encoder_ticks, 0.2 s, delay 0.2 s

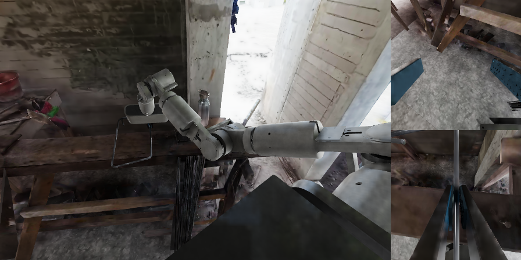R joints -33 103 94 -50 -24 77 31, 709 -263 122, 51 -17 -84, -42 -90 -7, 7. L joints -79 -89 104 -98 20 43 -22, 506 430 -125, 73 3 -68, 1 -100 -4, 94. Torso joints 337. Base. Head -36 40. Camera 46 -32 662, 62 -45 -64, -59 -81 0
1678,3215,3121,1477,1780,2929,2396,7,1145,1033,3234,933,2274,2541,1800,94,337,0,0,2048,1639,2503

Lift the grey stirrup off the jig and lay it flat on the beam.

1691,3202,3079,1572,1805,2859,2449,0,1145,1033,3234,933,2274,2541,1800,94,337,0,0,2048,1639,2502
